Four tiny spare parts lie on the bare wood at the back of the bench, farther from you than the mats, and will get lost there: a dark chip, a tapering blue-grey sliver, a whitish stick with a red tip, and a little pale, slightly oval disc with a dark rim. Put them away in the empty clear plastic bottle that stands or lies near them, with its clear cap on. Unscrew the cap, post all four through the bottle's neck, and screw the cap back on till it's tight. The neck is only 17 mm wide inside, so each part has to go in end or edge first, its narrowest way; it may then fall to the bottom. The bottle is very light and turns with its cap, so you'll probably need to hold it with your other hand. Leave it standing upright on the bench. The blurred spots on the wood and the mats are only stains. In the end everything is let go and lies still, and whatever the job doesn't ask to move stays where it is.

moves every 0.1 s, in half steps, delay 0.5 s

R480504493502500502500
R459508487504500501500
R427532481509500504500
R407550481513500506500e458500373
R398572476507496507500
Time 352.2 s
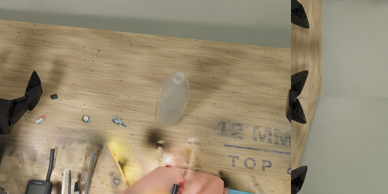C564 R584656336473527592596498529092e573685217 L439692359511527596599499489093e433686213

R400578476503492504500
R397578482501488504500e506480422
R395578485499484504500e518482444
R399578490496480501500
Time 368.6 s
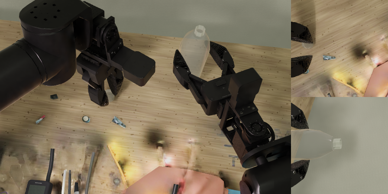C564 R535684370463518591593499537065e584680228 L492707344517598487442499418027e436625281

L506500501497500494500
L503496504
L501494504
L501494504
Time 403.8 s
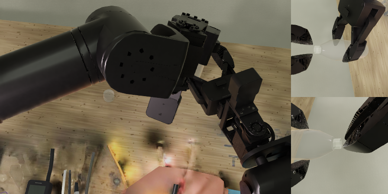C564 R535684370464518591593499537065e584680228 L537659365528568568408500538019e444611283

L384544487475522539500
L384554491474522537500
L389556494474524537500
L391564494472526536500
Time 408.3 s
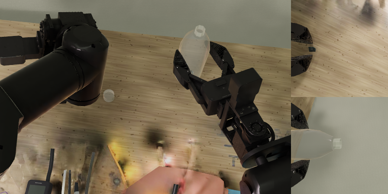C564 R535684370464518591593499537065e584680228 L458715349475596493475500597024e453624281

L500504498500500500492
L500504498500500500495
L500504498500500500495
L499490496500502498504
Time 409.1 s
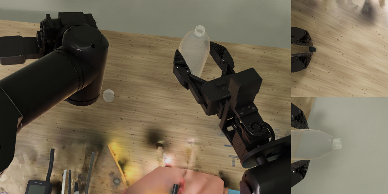C564 R535684370464518591593499537065e584680228 L458715350475596494475500597013e452623282

L514432501502506479500
L521434502502506477500
L525436504502504477500
L532438506502504479500
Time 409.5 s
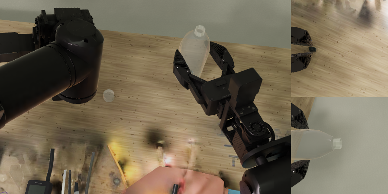C564 R535684370464518591593499537065e584680228 L459709348478597493477501597013e446618282

L536440508502504479500
L540442507502502477500
L542444506502500477500
L544448508502500477500e495476497
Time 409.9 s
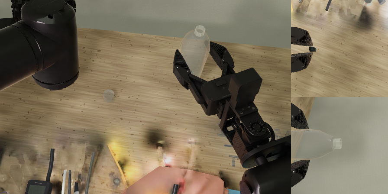C564 R535684370464518591593499537065e584680228 L462696348493600495481504598013e434609282

L547450510502502477500e497476496
L542450517504500479500
L547454514504498479500
L551456513504498477500
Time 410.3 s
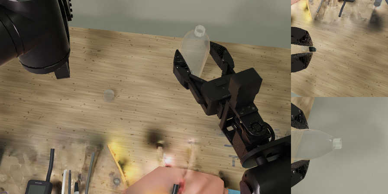C564 R535684370464518591593499537065e584680228 L471683350510599496483506598013e429604281

L555458512504498477500
L555462512504498477500
L557464512504498475500
L559466513504498475500
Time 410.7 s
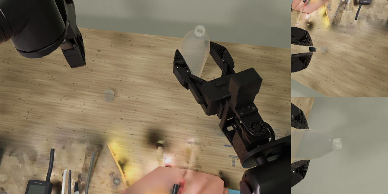C564 R535684370464518591593499537065e584680228 L481674351526597497485507599013e429601280

L559468513506496477500
L561470513506496477500
L561472511504496475500
L561474513505496475500
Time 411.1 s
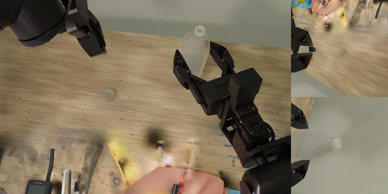C564 R535684370464518591593499537065e584680228 L492666354542591500485507599013e429602280

L563476513506496477500
L563478513506496477500
L565480512507496474500
L565486512507494474500
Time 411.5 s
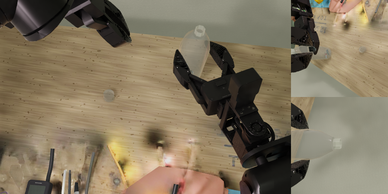C564 R535684370464518591593499537065e584680228 L504659357557582505483506598013e430604281

L565490512507494474500
L565494512507494474500
L567500510507494474500
L558510508508496478500
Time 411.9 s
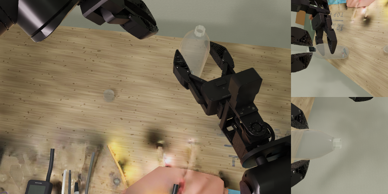C564 R535684370464518591593499537065e584680228 L517655360570571512480504598013e431609281

L550516507507496480500e506536497
L533516504503496485500e502524498
L516520501503498493500
L506512501
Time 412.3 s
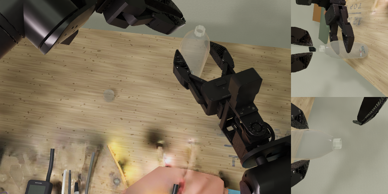C564 R535684370464518591593499537065e584680228 L530653364581556520475501597013e432616281

L500506500
hold
hold
L496506501
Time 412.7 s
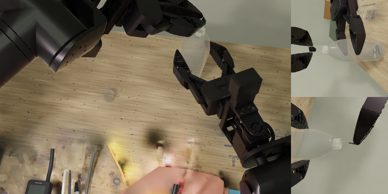C564 R535684370464518591593499537065e584680228 L538656365586546524473500596013e433622281

L494512501
L496510501
L498510498
L496512499
L496514499
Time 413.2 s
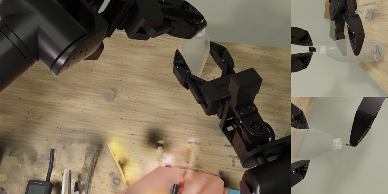C564 R535684370464518591593499537065e584680228 L538656365586546524473500596013e432623281

L498512500
L500506500
hold
hold
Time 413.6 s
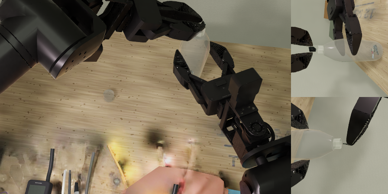C564 R535684370464518591593499537065e584680228 L537658365586546524473500596013e432624281

hold
L500500500500500500514
L500500500500500500512
L500500500500500500509
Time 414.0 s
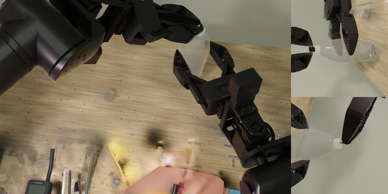C564 R535684370464518591593499537065e584680228 L537660365586546524473500596013e432625280

hold
hold
hold
hold
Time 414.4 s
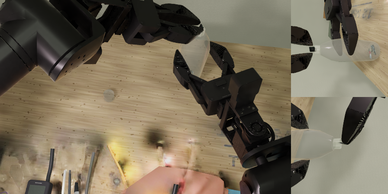C564 R535684370464518591593499537065e584680228 L537660365586546524473500596018e432625280

L485494497492494501519
L468488492484488503519
L443486488468474504515
L427494481454464506506
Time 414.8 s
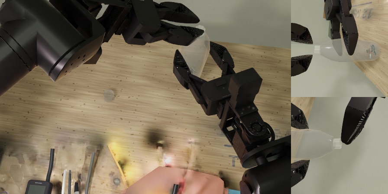C564 R535684370464518591593499537065e584680228 L537660365586546524473500596024e431625280

L425510479449460507500
L429520481447456510500
L434536482447454510500
L442542482449452509500
